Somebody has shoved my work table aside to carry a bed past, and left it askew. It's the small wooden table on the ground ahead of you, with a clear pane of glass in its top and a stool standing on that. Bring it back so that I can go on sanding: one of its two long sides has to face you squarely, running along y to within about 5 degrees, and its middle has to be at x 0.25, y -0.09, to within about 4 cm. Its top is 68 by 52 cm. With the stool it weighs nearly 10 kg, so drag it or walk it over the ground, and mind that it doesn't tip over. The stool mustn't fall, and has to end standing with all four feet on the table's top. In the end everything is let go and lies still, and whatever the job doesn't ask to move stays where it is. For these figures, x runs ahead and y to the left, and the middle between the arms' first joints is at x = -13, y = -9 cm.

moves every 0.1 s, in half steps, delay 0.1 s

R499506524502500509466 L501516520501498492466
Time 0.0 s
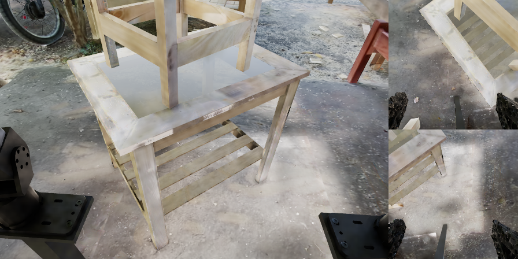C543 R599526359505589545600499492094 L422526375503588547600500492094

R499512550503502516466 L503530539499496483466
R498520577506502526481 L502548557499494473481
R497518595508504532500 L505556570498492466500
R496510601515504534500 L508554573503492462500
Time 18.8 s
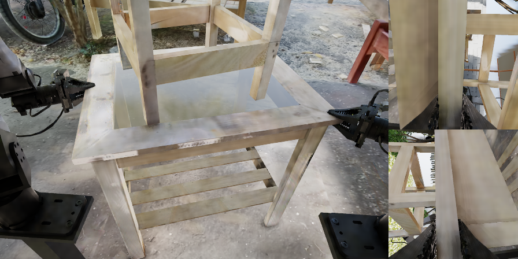C543 R592601376424513564509599490022 L426602407588508546508400503020

R526486513504504502490 L525500493494504505490
R527486514506506501490 L525500493494504505490
R526486513506506501490 L525500493494504505490
R526488513504506502490 L525500493494504505490
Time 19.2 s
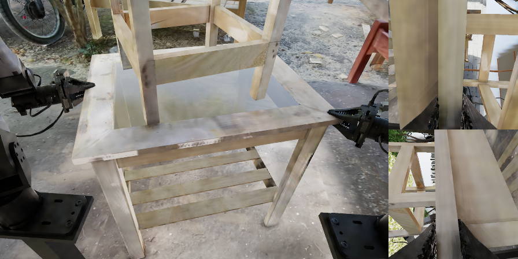C543 R592601376424513564508599490022 L426602407588508546508400503020

R524488511504504502490 L525500493494504505490
R524488511504504502490 L525500493494504505490
R524488511506504501524 L524500491494504505490
R526486513506504501524 L524500491494504505490
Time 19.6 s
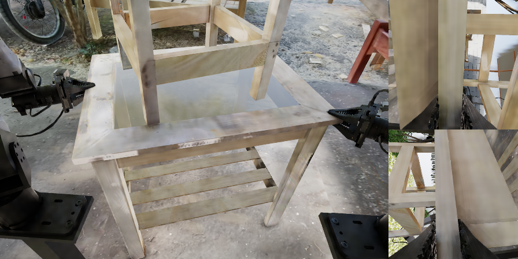C543 R592601376424513564508599490024 L426602407588508546508400503020

R522488508507504499517 L524500491494504505490
R503496495 L524500491494504505490
R492498491 L525500493494504505490
R490498490 L524500491494504505490
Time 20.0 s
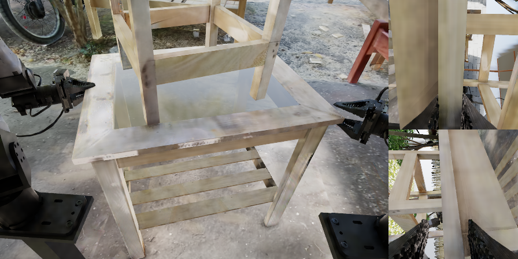C543 R596600379426512566508599490044 L426602407588508546508400503020

R510500497503502500500 L524500491494504505490
R531502503503508500500 L524500491494504505490
R548500531503506500500 L524500491494504505490
R555500558503500500500 L525500493494504505490
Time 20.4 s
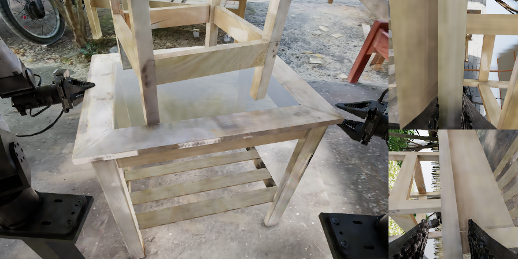C543 R598600378428512568508599491044 L426602407588508546508400503020

R546502563 L525500493494504505490
R520504566497490505500 L524500491494504505490
R495510563491486508500 L524500491494504505490
R483512562489484509500 L524500491494504505490
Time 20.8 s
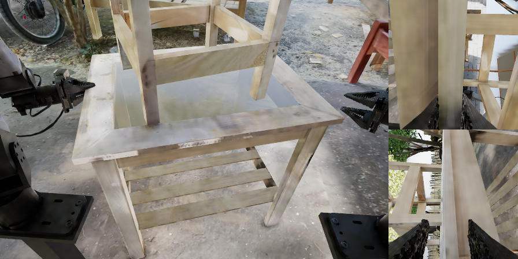C543 R608598390428512569512599495044 L426602407588508546508400503020

R476510569491482508500 L525500493494504505490
R471510569491482508500 L525500493494504505490
R471514562491482508500 L524500491494504505490
R466514556489484509509 L524500491494504505490
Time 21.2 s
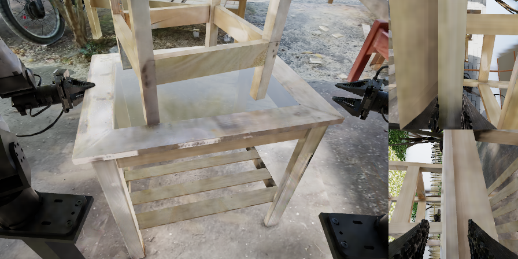C543 R606598402422512562513599497044 L426602407588508546508400503020

R466514543488486507509 L524500491494504505490
R468514536488488507505 L524500491494504505490
R472514533488488507500 L525500493494504505490
R476516524489490506500 L524500491494504505490
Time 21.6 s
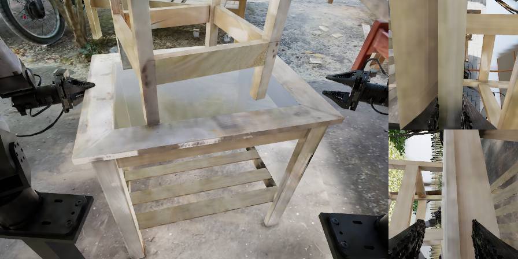C543 R602598410418512556512599497052 L426602407588508546508400503020

R475518517491492505507 L524500491494504505490
R475518510491494505507 L525500493494504505490
R476518512491494505505 L525500493494504505490
R477516516493494503500 L524500491494504505490
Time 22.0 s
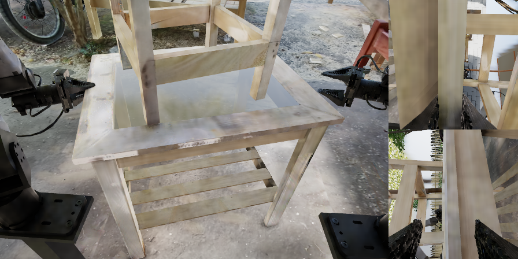C543 R600598413416512553511599496059 L426602407588508546508400503020

R479516519493494503500 L524500491494504505490
R481516515493494503500 L525500493494504505490
R485516510493494503500 L525500493494504505490
R485516504491496505500 L525500493494504505490
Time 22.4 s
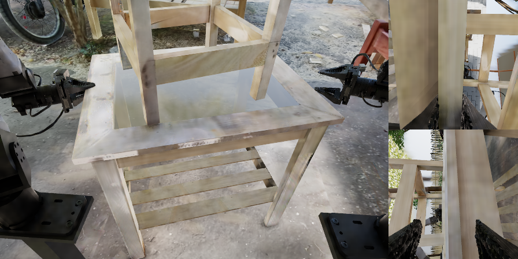C543 R599598416415512552512599497059 L426602407588508546508400503020

R486518499493496503500 L524500491494504505490
R485518497493498503500 L524500491494504505490
R486518499493498503500 L524500491494504505490
R486518499493498503500 L525500493494504505490
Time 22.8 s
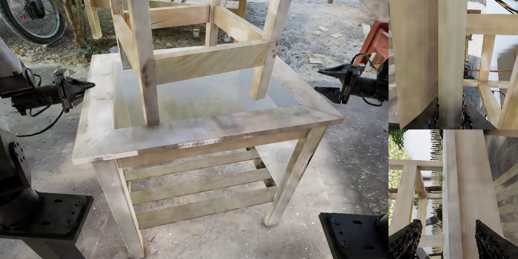C543 R599598416415512551511599496059 L426602407588508546508400503020

R487518497494498502500 L524500491494504505490
R492516496 L524500491494504505490
R497508497 L524500491494504505490
R502502499 L525500493494504505490
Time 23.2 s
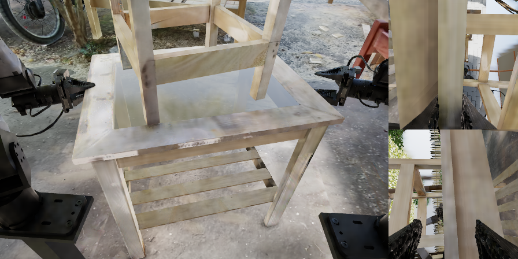C543 R597600416414512550510599493059 L426602407588508546508400503020

L525500493494504505490
L524500491494504505490
L524500491494504505490
R479502496500496500500 L525500493494504505490
R461504493500492500500 L524500491494504505490
R457504491500492500500 L524500491494504505490
R454500491502490499495 L524500491494504505490
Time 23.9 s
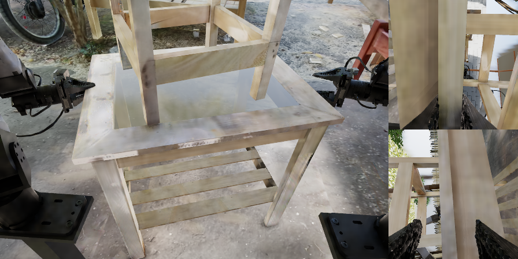C543 R594601415413512548509599492059 L426602407588508546508400503020

R464494493504492499495 L524500491494504505490
R472488497507494497500 L525500493494504505490
R476488496507494497500 L525500493494504505490
R480484498507496497500 L524500491494504505490
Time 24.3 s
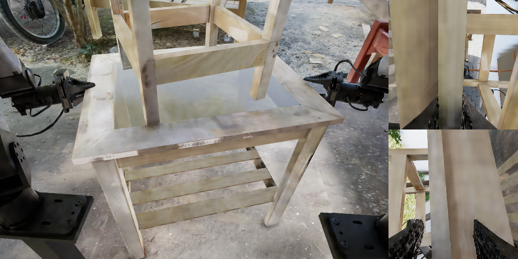C543 R588603413411512544508599490055 L426602407588508546508400503020

R484478503509496495492 L524500491494504505490
R483478501509496495492 L524500491494504505490
R483474504509496495493 L524500491494504505490
R487474503509496495500 L525500493494504505490
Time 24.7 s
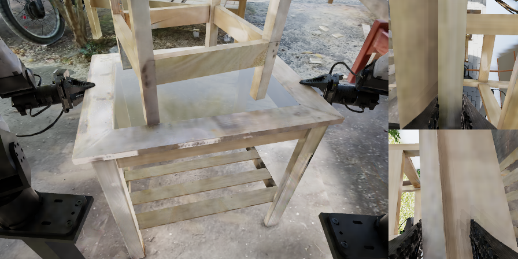C543 R585604412410512542508599489048 L426602407588508546508400503020

R491472505510498497485 L525500493494504505490
R491472505509498495485 L524500491494504505490
R491478505508498494485 L524500491494504505490
R491484502505498493485 L524500491494504505490
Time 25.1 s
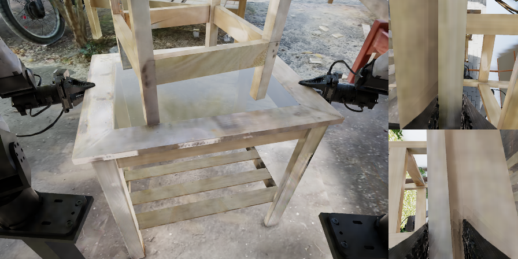C543 R584602413410510542507599492031 L426602407588508546508400503020

R493488503504500492485 L525500493494504505490
R494494502501500492486 L525500493494504505490
R494496502501500492487 L524500491494504505490
R494494502497500493488 L524500491494504505490
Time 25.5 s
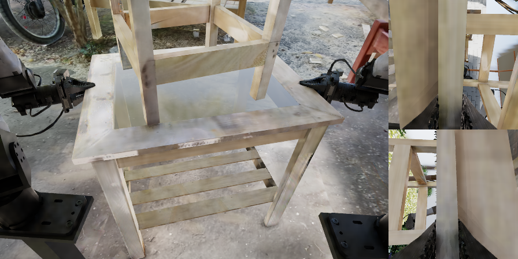C543 R584601413409508541507600497020 L426602407588508546508400503020

R494494502495500494492 L525500493494504505490
R494494502495500494492 L525500493494504505490
R494494502495500494492 L524500491494504505490
R494496502493500495490 L524500491494504505490
